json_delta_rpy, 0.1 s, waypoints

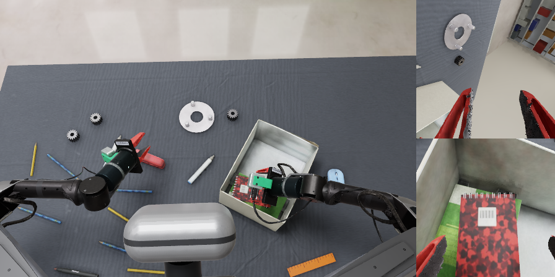R 356 -214 132, 32 53 -78, 94 -27 20, 89. L 466 126 273, 79 -40 -46, 56 18 81, 39. Camera 27 -46 1208, 43 -2 -90, -5 -100 0

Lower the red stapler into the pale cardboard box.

{"right": {"position": {"x": 6.3, "y": 5.6, "z": 50.3}, "rotation": {"roll": -0.6, "pitch": -0.3, "yaw": -0.5}, "grip": 0.64}, "left": {"position": {"x": 0.0, "y": -0.1, "z": 0.1}, "grip": 0.44}}
